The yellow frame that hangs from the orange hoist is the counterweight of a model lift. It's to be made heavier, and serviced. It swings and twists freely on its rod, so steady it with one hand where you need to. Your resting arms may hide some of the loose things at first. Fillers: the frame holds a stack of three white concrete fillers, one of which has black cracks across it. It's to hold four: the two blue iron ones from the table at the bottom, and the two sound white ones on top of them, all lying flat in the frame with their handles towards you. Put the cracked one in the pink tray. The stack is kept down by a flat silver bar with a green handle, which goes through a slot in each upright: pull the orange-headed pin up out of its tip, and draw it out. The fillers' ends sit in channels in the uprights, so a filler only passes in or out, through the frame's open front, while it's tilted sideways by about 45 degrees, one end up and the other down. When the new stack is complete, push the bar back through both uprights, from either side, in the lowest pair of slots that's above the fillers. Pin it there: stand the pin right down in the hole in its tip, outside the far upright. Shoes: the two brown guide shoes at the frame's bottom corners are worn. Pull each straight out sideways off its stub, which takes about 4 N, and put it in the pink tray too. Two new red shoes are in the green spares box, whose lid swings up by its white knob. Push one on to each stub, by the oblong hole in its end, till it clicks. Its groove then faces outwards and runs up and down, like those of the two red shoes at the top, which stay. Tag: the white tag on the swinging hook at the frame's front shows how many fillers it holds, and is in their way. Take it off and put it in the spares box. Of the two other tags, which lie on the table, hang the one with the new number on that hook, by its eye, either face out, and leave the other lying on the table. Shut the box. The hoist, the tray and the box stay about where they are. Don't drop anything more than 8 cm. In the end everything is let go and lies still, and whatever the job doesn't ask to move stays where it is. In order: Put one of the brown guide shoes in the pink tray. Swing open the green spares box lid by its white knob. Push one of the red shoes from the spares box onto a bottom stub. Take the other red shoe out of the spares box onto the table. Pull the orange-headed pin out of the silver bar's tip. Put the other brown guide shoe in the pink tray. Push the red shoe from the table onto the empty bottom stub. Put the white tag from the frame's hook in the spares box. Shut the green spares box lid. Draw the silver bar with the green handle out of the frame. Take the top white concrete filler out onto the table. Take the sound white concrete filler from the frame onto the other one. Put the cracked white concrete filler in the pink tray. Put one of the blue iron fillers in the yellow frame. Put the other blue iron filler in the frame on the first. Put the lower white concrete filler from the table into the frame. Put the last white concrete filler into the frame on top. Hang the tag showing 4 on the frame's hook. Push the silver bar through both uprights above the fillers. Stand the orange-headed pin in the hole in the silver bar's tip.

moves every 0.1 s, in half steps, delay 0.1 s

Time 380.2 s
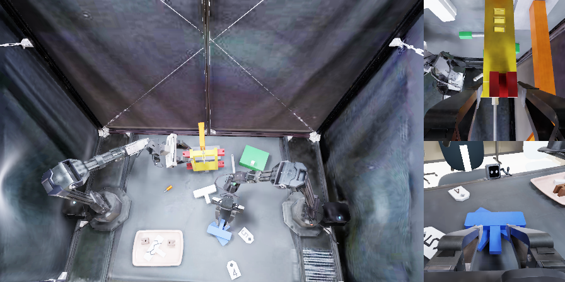C563 R512800291473544414595496468035 L478762364577564507491500600042

R503526492
R503526492
R503526492
R502512498502496500500
R500498504502496502500
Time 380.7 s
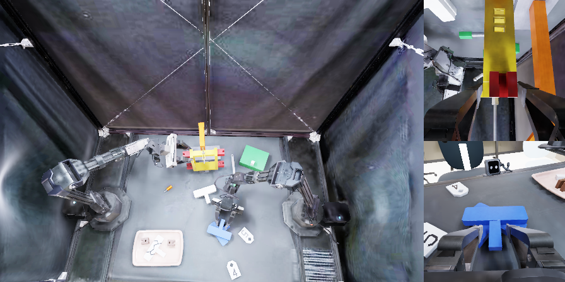C563 R512803291473544414595496468035 L478762364577564507491500600042

R500496504
R498496502
R496496502
R496496502
R496496502
R496496502
R496496502
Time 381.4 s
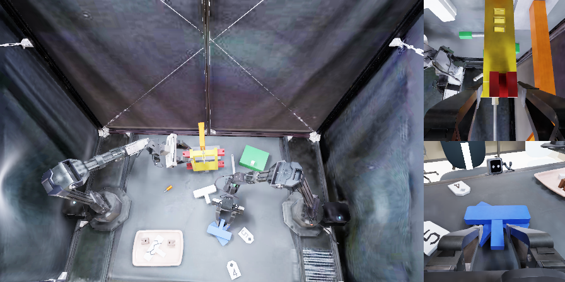C563 R513804291474544414595496469035 L478762364577564507491500600042

R496496500
hold
hold
hold
R498498502500500502464
R498500502500500502464
